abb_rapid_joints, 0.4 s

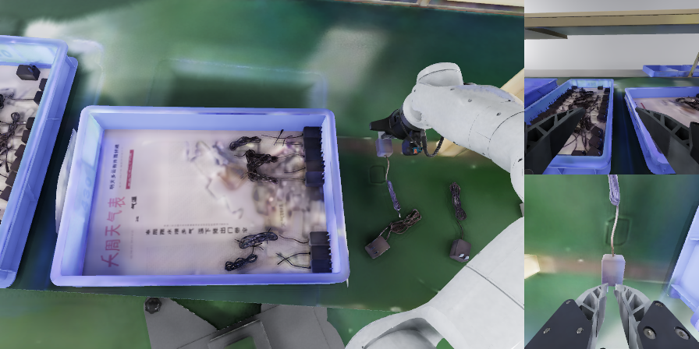R joints -136 31 89 -78 -43 -42 2, 404 -539 82, 15 -6 -99, 32 95 -1, 15. L joints 104 -70 -149 -118 -11 38 -73, 360 410 262, 90 -35 -25, -36 -93 -2, 79. Camera 145 -59 868, 31 -17 -93, -35 -93 5
T_ROB_R: MoveAbsJ [-135.7,31.1,88.8,-78.2,-43.4,-41.6,2.3], vmax, fine, tool0;
T_ROB_R: g_MoveTo 14.7;
T_ROB_L: MoveAbsJ [103.9,-70.3,-148.9,-118.1,-10.7,37.7,-73.3], vmax, fine, tool0;
T_ROB_L: g_MoveTo 78.8;

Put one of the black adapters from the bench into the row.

T_ROB_R: MoveAbsJ [-120.4,36.7,80.1,-90.0,-18.9,-40.4,20.6], vmax, fine, tool0;
T_ROB_R: g_MoveTo 7.8;
